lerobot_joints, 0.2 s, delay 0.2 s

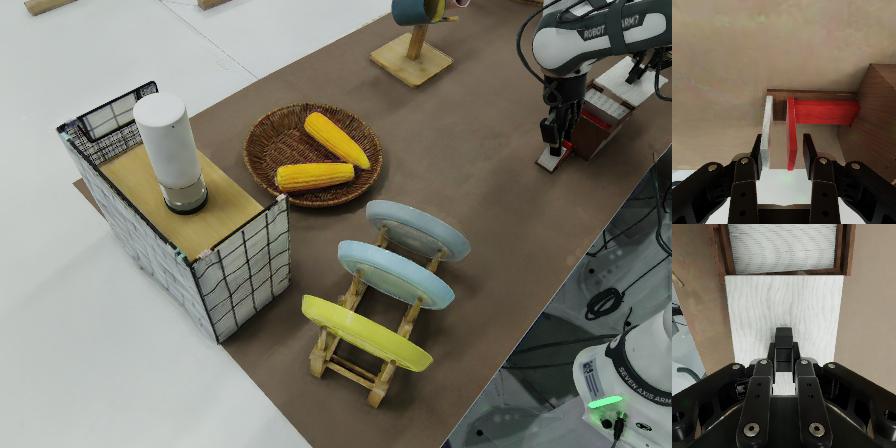R joints 1 -27 30 -150 12 122 -62, 327 -181 118, 0 -8 -100, 99 -12 1, 16. L joints -27 4 -7 -127 -14 111 -24, 346 101 60, -41 0 -91, -1 -100 1, 39. Camera 246 960 732, 35 -45 -82, -72 -69 7
{"right_j1.pos": 1.1, "right_j2.pos": -26.7, "right_j3.pos": 29.8, "right_j4.pos": -149.6, "right_j5.pos": 11.9, "right_j6.pos": 122.3, "right_j7.pos": -61.5, "right_grip.pos": 19, "left_j1.pos": -26.9, "left_j2.pos": 4.4, "left_j3.pos": -7.4, "left_j4.pos": -126.9, "left_j5.pos": -14.3, "left_j6.pos": 110.5, "left_j7.pos": -24.4, "left_grip.pos": 44}

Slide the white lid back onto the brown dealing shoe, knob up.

{"right_j1.pos": 1.3, "right_j2.pos": -20.8, "right_j3.pos": 32.1, "right_j4.pos": -145.7, "right_j5.pos": 10.5, "right_j6.pos": 124.2, "right_j7.pos": -63.1, "right_grip.pos": 0, "left_j1.pos": -26.9, "left_j2.pos": 4.4, "left_j3.pos": -7.4, "left_j4.pos": -126.9, "left_j5.pos": -14.3, "left_j6.pos": 110.5, "left_j7.pos": -24.4, "left_grip.pos": 44}
